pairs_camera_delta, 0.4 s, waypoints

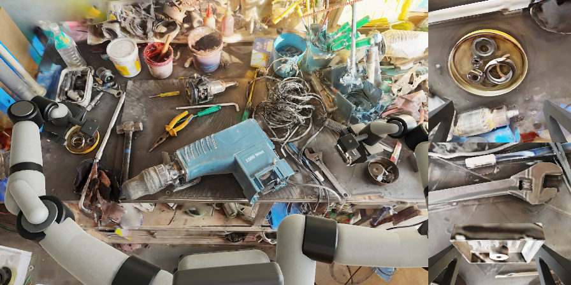R 421 35 927, -32 54 78, -39 -82 41, 71. L -463 -38 943, -15 40 90, -35 83 -43, 89. Camera 906, -2 -45 -89

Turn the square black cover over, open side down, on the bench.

R: position x=+3 y=+0 z=-1 rotation rx=-3.7 ry=-5.5 rz=+16.4 grip=-40 | L: position x=+0 y=+0 z=+0 grip=+1
